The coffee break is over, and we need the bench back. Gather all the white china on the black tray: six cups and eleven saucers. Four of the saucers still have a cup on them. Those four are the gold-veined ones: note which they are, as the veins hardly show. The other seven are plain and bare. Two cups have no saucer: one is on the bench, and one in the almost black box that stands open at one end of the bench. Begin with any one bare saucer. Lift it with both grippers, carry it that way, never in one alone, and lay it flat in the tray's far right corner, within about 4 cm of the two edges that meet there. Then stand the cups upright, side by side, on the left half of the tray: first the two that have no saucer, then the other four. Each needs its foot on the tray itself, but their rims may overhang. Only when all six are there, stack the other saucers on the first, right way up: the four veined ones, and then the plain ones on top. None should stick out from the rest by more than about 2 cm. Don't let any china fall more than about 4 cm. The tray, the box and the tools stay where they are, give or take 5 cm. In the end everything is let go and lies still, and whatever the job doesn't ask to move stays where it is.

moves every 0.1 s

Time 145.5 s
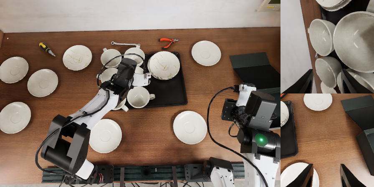C569 R581672306512573567599498484035 L480697356508567573493574433038

L414504495503506502490
L416507494503507502493
L418515494502508501495
L420523494500508500500
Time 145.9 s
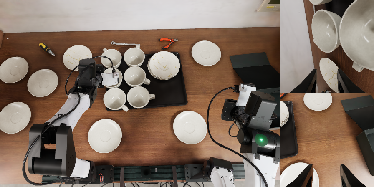C569 R581672306512573567599498484035 L447698359505564576495577436029

L421517499503509500500
L423512505505509501500
L432514503505509500500
L441512505506509500500
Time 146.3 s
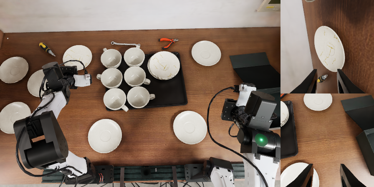C569 R581672306512573567599498484035 L418704360505562578495578438028

L460522503505509500500
L475533502504508500500
L492537509502507499500
L499536516501506499500
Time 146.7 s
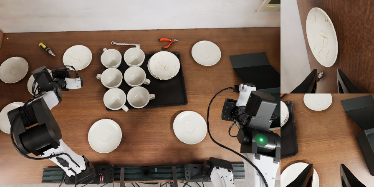C569 R581672306512573567599498484035 L408713362508559580492580441028

L502525516501504499500
L505516512501503499500
L505507506
L505502504
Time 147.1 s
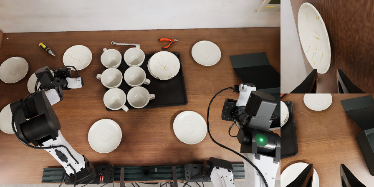C569 R581672306512573567599498484035 L407720366509559580492580441028

L506501502
L506501501
L506501501
L506501501
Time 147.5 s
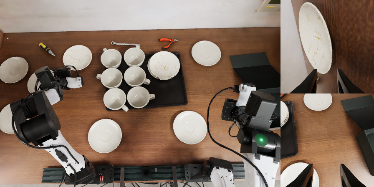C569 R581672306512573567599498484035 L407720367509559580492581442028

L506502500
L504502500
L503502499
L502502499
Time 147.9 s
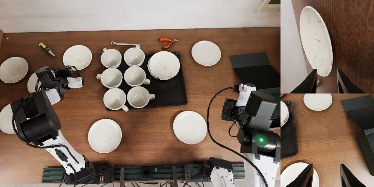C569 R581672306512573567599498484035 L408720367511558580492581442028

L501501499
L501502498
L500501498
L500502498
L500502498
L500502498
L500502498
L500502498
L500502498
L502506501
L503511504
L505515511
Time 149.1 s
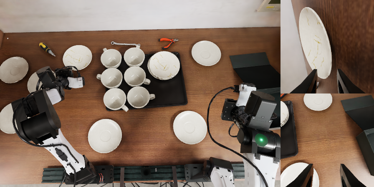C569 R581672306512573567599498484035 L409722368512558580491581442028

L506515518
L503505522
L498495523
L495495515501498502500
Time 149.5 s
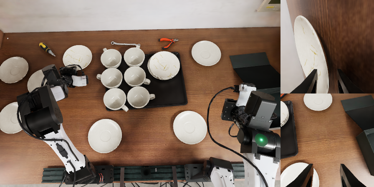C569 R581672306512573567599498484035 L412726372514559580491581442028

L493495510500497502500
L493495507500497502500
L494495507500498502500
L494495507
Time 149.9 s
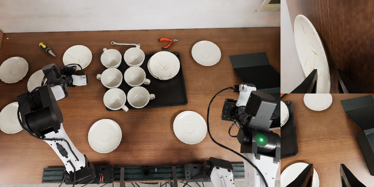C569 R581672306512573567599498484035 L412726373513559580492581442028

L494495507
L495496505
L498498503
hold
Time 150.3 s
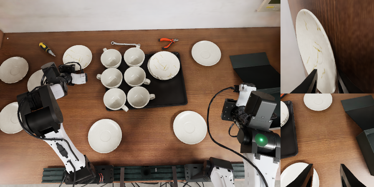C569 R581672306512573567599498484035 L410725374511559580491581442028

hold
hold
hold
hold
L500500500500500500472
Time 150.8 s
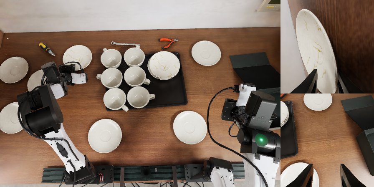C569 R581672306512573567599498484035 L410725374511559580491581441018

L500500500500500500472
L500499500501500500493
L500503497
L501503497
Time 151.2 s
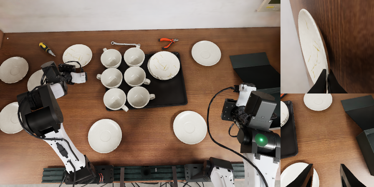C569 R581672306512573567599498484035 L410724375511558581491581442004

L501504496
L499485501502500500497
L497467505504500501497
L500449504504500501497
L503431504505500502497
L506414507507500503497
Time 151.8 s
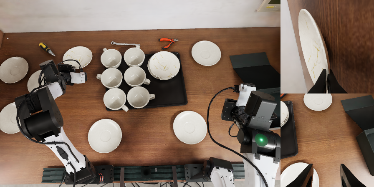C569 R581672306512573567599498484035 L412720371512564576493577436004

L508399512511500504497
L525408507510500503497
L541425499507500501497
L564441494505500500497
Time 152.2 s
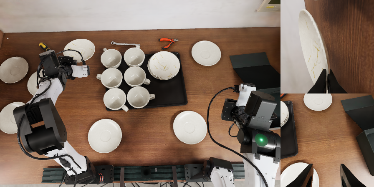C569 R581672306512573567599498484035 L422702371512564576491577436004

L577452490503498499497
L583460489502497499497
L581462489503494499497
L578458496505492499497
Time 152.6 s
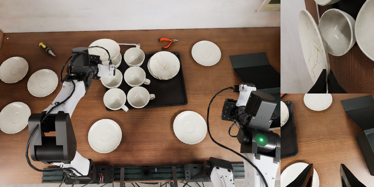C569 R581672306512573567599498484035 L454696366515568572488574433004

L578454502506491498497
L577459504506490498497
L578461507507490497497
L578471503505489497497
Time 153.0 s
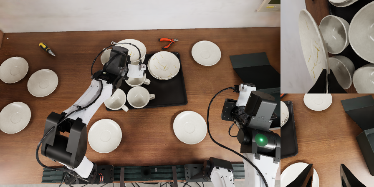C569 R581672306512573567599498484035 L485691362515570570488572431004

L578481498503489497497
L575480499504489496497
L573475502506489495497
L561475506507490495497
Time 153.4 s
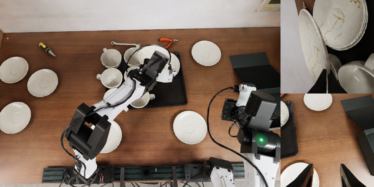C569 R581672306512573567599498484035 L514694357512574567489568427004

L551478507507491495497
L532490509507491496497
L520500510507492496497
L507501512507493497497
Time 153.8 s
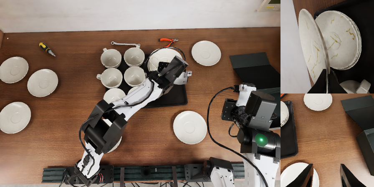C569 R581672306512573567599498484035 L525698356510573567492568427004

L500497513507494497497
L497489511506496498497
L496487508505497498497
L495489506504497499497
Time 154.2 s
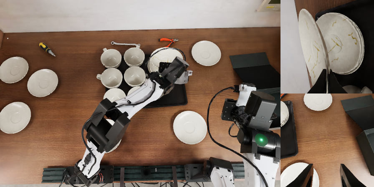C569 R581672306512573567599498484035 L527700358510572569495570428004

L496489506504497499497
L496489506504497499497
L496489506504497499497
L496490504504498500497
L497491503503499500497
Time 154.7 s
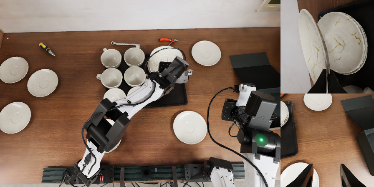C569 R581672306512573567599498484035 L526700358509570571496571430004

L498492501
L499492501
L500492500
L500492500
L500493500
L500493500
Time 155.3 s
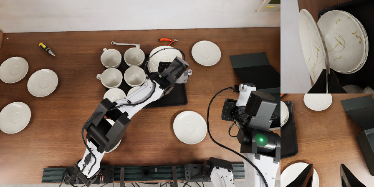C569 R581672306512573567599498484035 L526700359508570571496572430004

L501492500
L501492500
L501494500
L501497500
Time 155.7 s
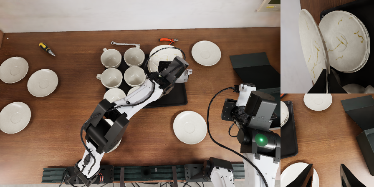C569 R581672306512573567599498484035 L526698359509569572497572431004

L500499501
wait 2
L500506501499499500497
L500513502499499501497
L500525502497499503497
L500537503496499504497
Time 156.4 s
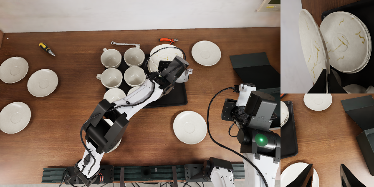C569 R581672306512573567599498484035 L526697359509568572497573432004

L499543502495499505497
L499546501494499506497
L497540500495499506497
L498531500496499505497
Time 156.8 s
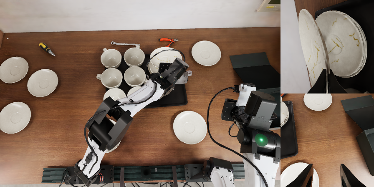C569 R581672306512573567599498484035 L526703359508570571495571430004

L498525501497499504497
L498524500497499504497
L498524500497499504497
L498524500497499504497
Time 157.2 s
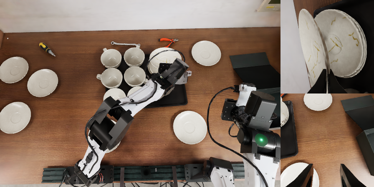C569 R581672306512573567599498484035 L526705359506571570495571430004

L499521500497499503497
L500511501
hold
L501497501
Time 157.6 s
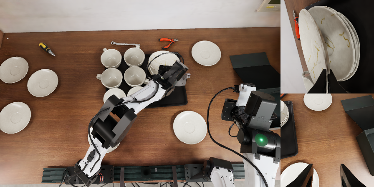C569 R581672306512573567599498484035 L525710359504572569493569428004

L502498501
L501498501
L501498501
hold
hold
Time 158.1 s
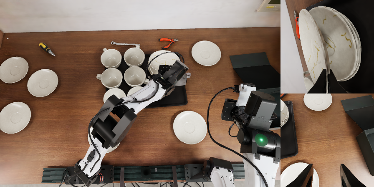C569 R581672306512573567599498484035 L526709359504572569494569428004

hold
hold
hold
R499508492499500501500 L500500500500500500540
R498516484497500502500 L500500500500500500540
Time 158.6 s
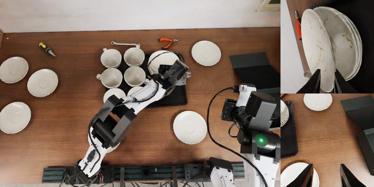C569 R581673305513573567599498484035 L526709360504572570494570428031

R497529476495500510500 L497494491499500500533
R496538473493499517500 L493489483499500501511
R491550469489497531500 L489480474499500500505
R484558468486494543500 L485472466
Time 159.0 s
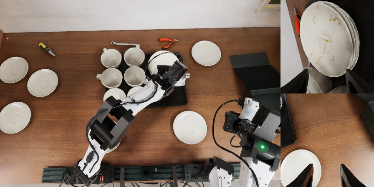C569 R584683296506579560597510476035 L524708358502572569494569428052

R478558469489491551493 L475469464500498497500
R474553472494489554493 L463474466500496496500
R475544477501490549500 L441479461497489495500
R479538480504491544500 L427481455496485493500
